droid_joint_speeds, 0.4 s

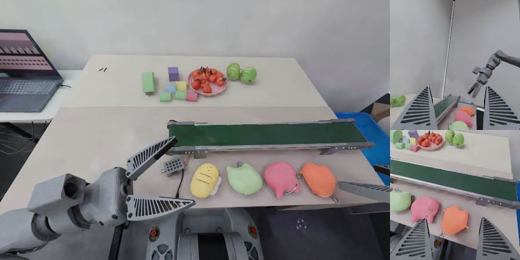R joints -116 -64 48 -133 88 -69 -14, 401 -350 137, 50 17 -85, 31 -95 -1, 117. L joints 42 64 86 -82 -90 -58 -66, 402 94 216, 28 -92 26, -96 -26 10, 118. Camera 309 76 488, 55 -4 -84, -2 -100 3

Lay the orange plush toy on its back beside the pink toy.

done
